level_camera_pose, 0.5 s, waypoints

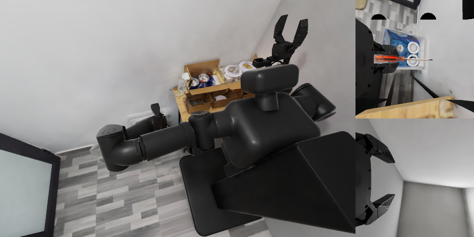R 473 277 657, -17 -95 25, 11 -27 -96, 108. L -134 893 469, -19 92 33, 94 8 33, 23. Camera 885, 0 86 51, 100 0 0
R618569414483405525511473404108 L466723367481592533594508533023

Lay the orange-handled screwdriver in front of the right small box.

R618569414483405525511473404107 L473700364508591541597502476002
